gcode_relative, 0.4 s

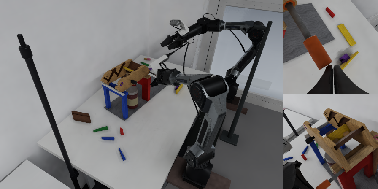R 336 -117 319, 57 74 -34, 69 -67 -28, 88. L 299 -22 185, 30 -76 -58, -61 -62 49, 0. Camera -27 787 775, 38 -68 -63, -87 -49 0

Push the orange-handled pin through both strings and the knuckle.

T1 G91 G1 X0.0 Y0.0 Z0.0 A0.0 B0.0 C0.0 S88.0
T2 G91 G1 X8.7 Y-1.1 Z0.3
